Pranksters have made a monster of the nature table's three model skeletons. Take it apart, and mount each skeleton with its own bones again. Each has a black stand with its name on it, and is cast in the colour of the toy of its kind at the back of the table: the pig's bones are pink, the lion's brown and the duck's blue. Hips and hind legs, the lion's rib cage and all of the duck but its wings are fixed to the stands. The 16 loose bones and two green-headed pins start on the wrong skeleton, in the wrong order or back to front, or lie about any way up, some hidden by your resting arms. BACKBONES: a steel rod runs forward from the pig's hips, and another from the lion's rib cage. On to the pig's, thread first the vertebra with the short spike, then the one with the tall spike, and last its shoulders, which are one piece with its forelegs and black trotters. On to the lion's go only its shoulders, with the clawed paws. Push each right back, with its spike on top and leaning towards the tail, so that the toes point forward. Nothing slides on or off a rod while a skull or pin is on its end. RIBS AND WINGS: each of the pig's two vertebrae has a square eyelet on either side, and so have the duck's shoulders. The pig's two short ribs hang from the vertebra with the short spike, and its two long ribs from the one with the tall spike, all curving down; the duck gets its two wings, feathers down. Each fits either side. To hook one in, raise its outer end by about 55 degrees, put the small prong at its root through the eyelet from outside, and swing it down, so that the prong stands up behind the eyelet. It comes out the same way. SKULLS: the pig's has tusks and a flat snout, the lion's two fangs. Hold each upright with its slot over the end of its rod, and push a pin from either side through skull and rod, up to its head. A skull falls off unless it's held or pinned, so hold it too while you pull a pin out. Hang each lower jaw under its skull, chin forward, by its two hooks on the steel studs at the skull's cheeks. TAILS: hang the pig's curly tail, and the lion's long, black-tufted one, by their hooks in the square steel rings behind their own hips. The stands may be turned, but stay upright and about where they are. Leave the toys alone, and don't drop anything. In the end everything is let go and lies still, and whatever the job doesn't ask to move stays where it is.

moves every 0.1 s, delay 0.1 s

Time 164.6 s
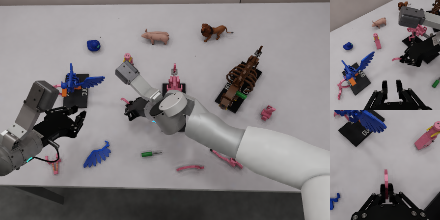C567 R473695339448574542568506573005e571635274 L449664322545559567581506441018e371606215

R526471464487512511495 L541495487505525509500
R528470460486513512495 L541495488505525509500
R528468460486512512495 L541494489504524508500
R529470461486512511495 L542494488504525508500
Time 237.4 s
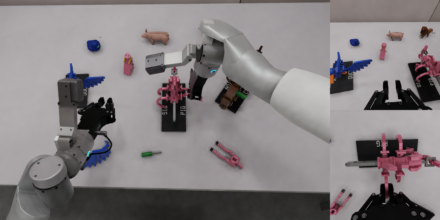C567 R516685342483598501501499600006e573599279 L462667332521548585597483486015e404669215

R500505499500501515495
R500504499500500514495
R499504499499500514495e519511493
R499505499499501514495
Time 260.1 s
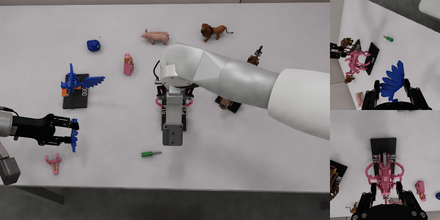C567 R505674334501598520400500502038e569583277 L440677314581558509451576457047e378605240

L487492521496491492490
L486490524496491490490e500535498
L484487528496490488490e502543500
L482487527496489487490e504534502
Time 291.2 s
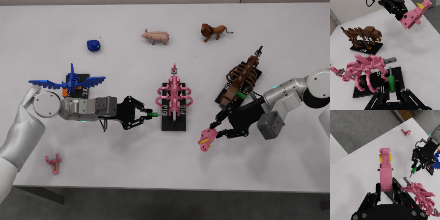C567 R528676312421555473442445560022e607633252 L490687330593536508498526403011e400645254

R474503502516483481490
R474503502516485480490e481477527
R475503502516486479490
R476503501516487478490
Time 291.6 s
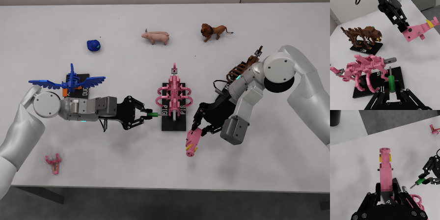C567 R518679314448581473416457532022e600625263 L490687330593536507498526403011e399643255

R475502501516488477490e472467526
R477502501516488477490e467461526
R479502502516489477490
R483503505513491481490
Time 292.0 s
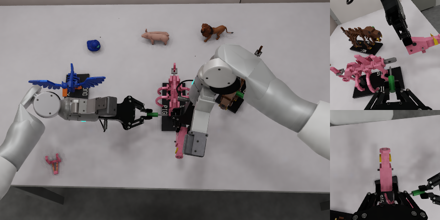C567 R509681315483598487402484511022e588614274 L490687330593536507498526403011e399643255

R486502506510492486490
R494501512506497492490
R498499515502499497490e484481504
R501499511e492484502
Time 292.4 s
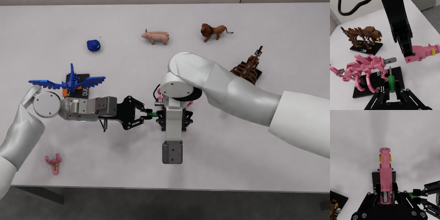C567 R504682318500600497400500501022e577606279 L490687330593536507498526403011e399643255

R502498506
hold
hold
hold
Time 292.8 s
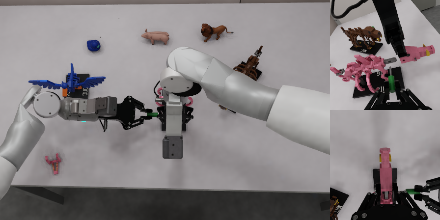C567 R505682320501600497400501501022e575603279 L490687330593536507498526403011e399643255

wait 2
R500500503501500500490
R500499506503500501490
R501499508e496485500
R501499508e492481501
R503499511
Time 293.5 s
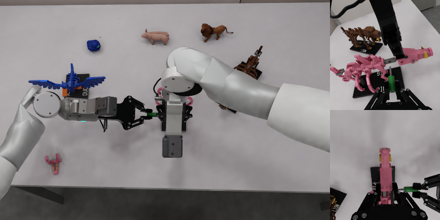C567 R504682322499600499400499501022e574600279 L490687330593536507498526403011e399643255

R502500511
R502500510e490488500
R500500508e488484500
R502499507
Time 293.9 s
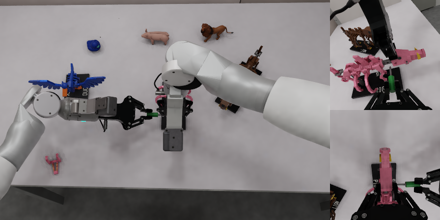C567 R505682325499600499400499501021e571596280 L490687330593536507498526403011e399643255

R502500507
R501501507
R501501505e490490500
R501502502e492489499
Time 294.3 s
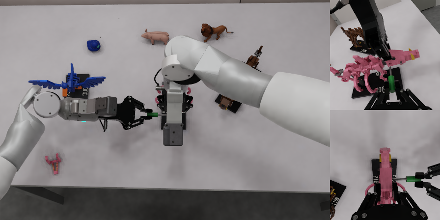C567 R505682328499600500400499501021e569594280 L490687330593536507498526403011e399643255

R502499502
hold
hold
hold
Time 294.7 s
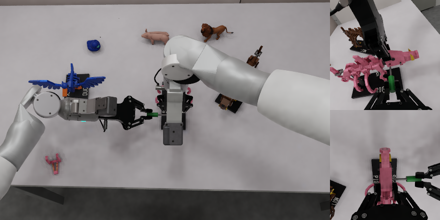C567 R505682328499600500400499501022e567592280 L490687330593536507498526403011e399643255

hold
R500501502500501499490
R500501504
R500501503
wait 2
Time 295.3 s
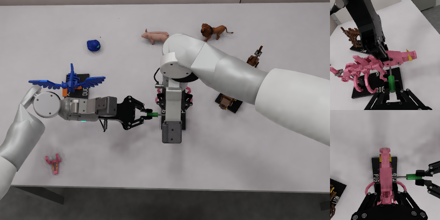C567 R505682329500600500400500502021e566592280 L490687330593536507498526403011e399643255

hold
L499501502
R500502499 L498501504
L501501503
L504500501
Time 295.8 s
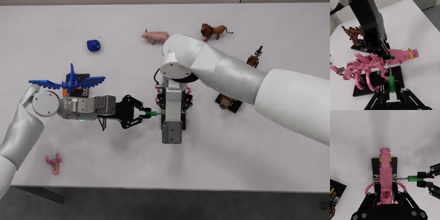C567 R505682329500600500400500502021e566592280 L489687331593536508498526403011e400643255

Re495492499 L507500499
Re494491499 L509500499
L511500499
L511500499
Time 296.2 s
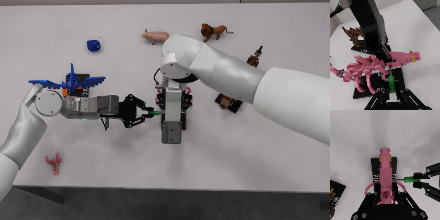C567 R505682329500600500400500503021e565590280 L491687331593536508498526403011e401644256

L511500499
L511500500
L507500500
L506500500
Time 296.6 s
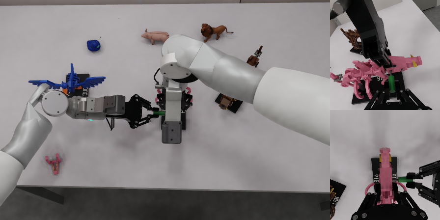C567 R505682329500600500400500503021e565590280 L494687331593536508498526403011e402644257

L508500500
Re496495499 L508500500
Re496495499 L507500500
L507500500
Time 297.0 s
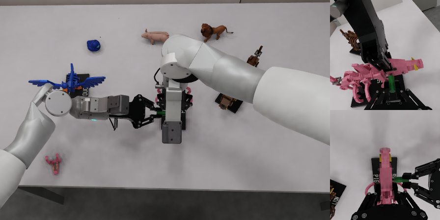C567 R505682329500600500400500502021e564589280 L497687331593536508498526403011e403644257

L505500500
L503500500
L502500500
L502500500
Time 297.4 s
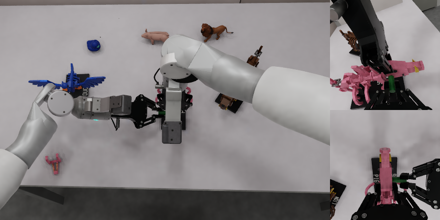C567 R505682329500600500400500502022e564588280 L498687331593536508498526403011e403644257

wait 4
L496500499
L491500499
L488500500
L487500500
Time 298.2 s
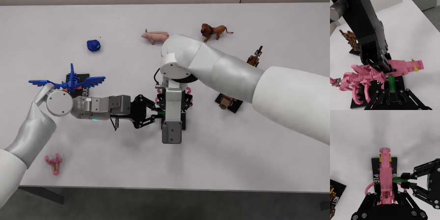C567 R505682329500600500400500502022e564588280 L497687331593536507498526403011e403644257

L491500500
L492501500
L491500500
L490500500
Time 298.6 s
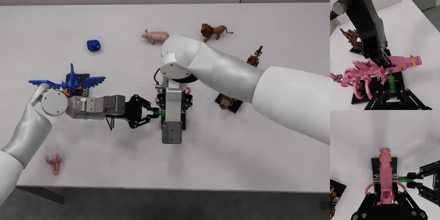C567 R505682329500600500400500502022e564588280 L494687331593536507497526403011e402644256

L491501500
L491501500
L490501500
L492500500
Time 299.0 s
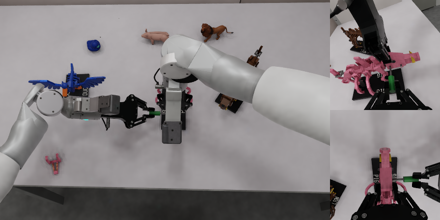C567 R505682329500600500400500502022e564588279 L491687331593536507497526403011e401644256

L496500500
L498500499
L498500499
L498500500
L498500500
L498500500
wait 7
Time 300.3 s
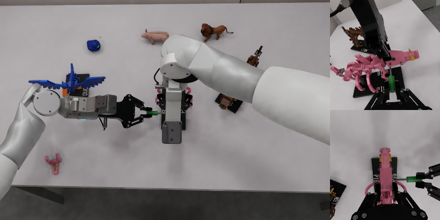C567 R505682329500600500400500502022e564588279 L489687331593536507498526403012e400643256

hold
L503501500500499501490
L506501499
L510501498
L510502499
L512501499
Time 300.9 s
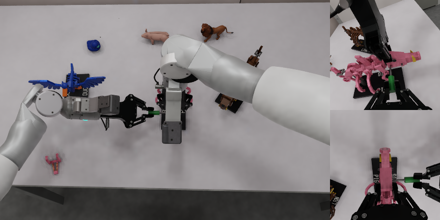C567 R505682329500600500400500502022e564588279 L491687331593537509499526403012e400643255

L512500499
L511500499
R497500499 L512500498
R496500499 L514500498
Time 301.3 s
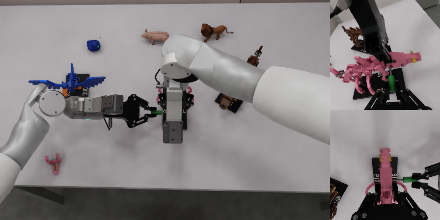C567 R506682330502600501400502503022e564588279 L493687331592537509499526403011e401644256

R496500498 L515500497
R496500499 L510500499
R496500499 L509500499
R496500499 L507500499
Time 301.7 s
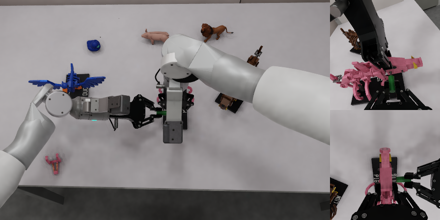C567 R506682330501600501400501502022e564588279 L497687331593537509499526403011e402644257

R496500499 L504500499
R496500499 L502501499
R496500499 L502501499
R496500499 L503500499
R497500499 L503500499
R497500499 L502501499
R496500499 L502500499
R496500499 L502500499
R497500499 L502501499
R497500499 L502500499
R496500499 L502500499
R496500499 L502501499
R497500499 L498501499
R497500499 L494500499
R497500499 L490500499
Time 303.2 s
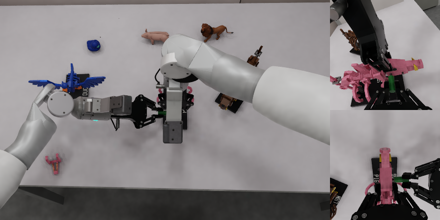C567 R506682330501600500400501502022e564588279 L497687331593537509499526403011e402644257

R497500499 L489501499
R497500499 L490501499
R497500499 L492500499
R497500499 L493500499
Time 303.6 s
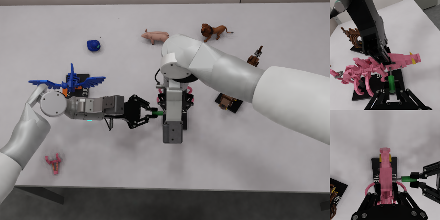C567 R506682330501600500400501502022e564588279 L493687331593537508498526403011e401644256

R497500499 L494500500
R497500499 L493500501
R497500499 L493500500
R497500499 L496500500
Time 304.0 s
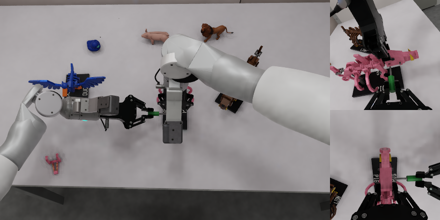C567 R506682330501600500400501502022e564588279 L490687331593537508498526403011e400643255

R497500499
R497500499
R497500499
R497500499
R497500499
R497500499
R497500499
R497500499
R497500499
R497500499
R497500499
R497500499
R498500499 L503500501501500501490
R498500499 L507500502
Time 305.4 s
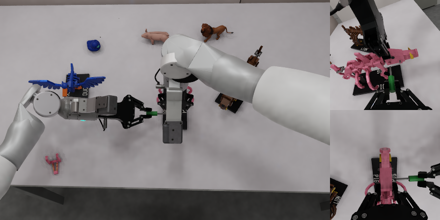C567 R506682330501600500400501502022e564588279 L489687331592537508498526404011e400643255

L509500501
L510500500
L510500500
L510500500
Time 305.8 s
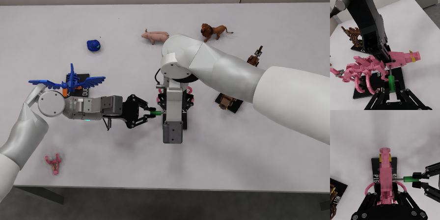C567 R506682329501600500400501502022e564588279 L492687331592537509498527404012e401644256

L510500500
L509500500
L506500500
L506501501
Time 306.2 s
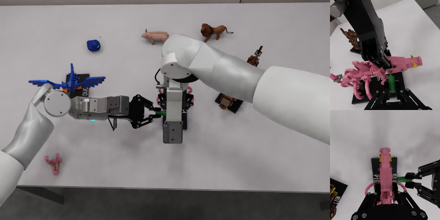C567 R506682329501600500400501502022e564588279 L496687331592537509498527404012e402644256

L507501501
L506500501
L505501501
L506501500
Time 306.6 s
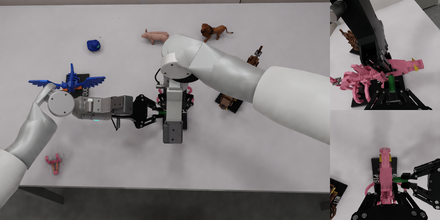C567 R506682329501600500400501502022e564588279 L498687331592537509498527404012e403644257

L504500500
L502500500
hold
hold
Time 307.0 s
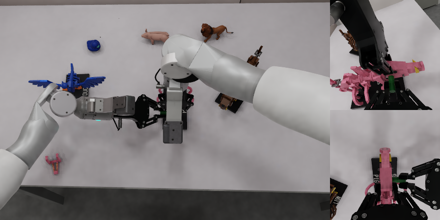C567 R506682329501600500400501502022e564588279 L499687331592538509498527404012e403644257

hold
R498500499
R498500499
R498500500
R498500500
R498500499
R497500499
R497500499
R497500499
R497500499 L496501500
R497500499 L492501500
R497500499 L488500500
R497500499 L485501500
R498500500 L486501500
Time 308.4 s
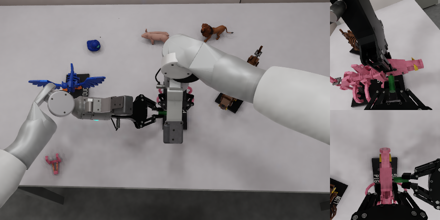C567 R506682329501600500400501502022e564588279 L497687331592538509498527404012e402644257

R498500500 L488501501
R497500500 L489501501
R498500500 L489500501
R498500500 L489500501
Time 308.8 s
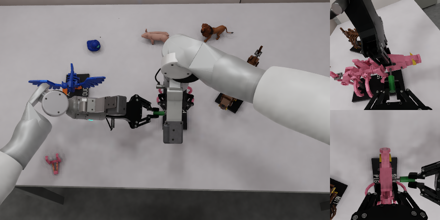C567 R506682329501600500400501502022e564588279 L494687331592538508498527404012e401644256

R498500500 L489500501
R498500500 L492501500
R498500500 L495501501
L496500501
